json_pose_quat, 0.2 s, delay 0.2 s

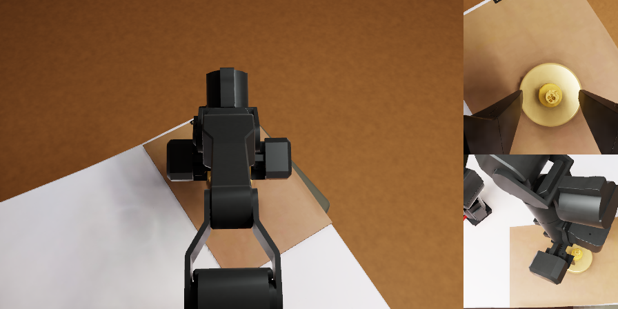R 271 94 51, 36 12 -92, 32 -95 1, 52. Camera -182 -59 856, 50 16 -85, 31 -95 0
{"arm": {"position": [0.271, 0.094, 0.051], "rotation": [0.028, -0.968, -0.162, -0.192], "gripper": 0.052}}

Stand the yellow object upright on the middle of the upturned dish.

{"arm": {"position": [0.264, 0.091, 0.100], "rotation": [0.028, -0.967, -0.163, -0.192]}}
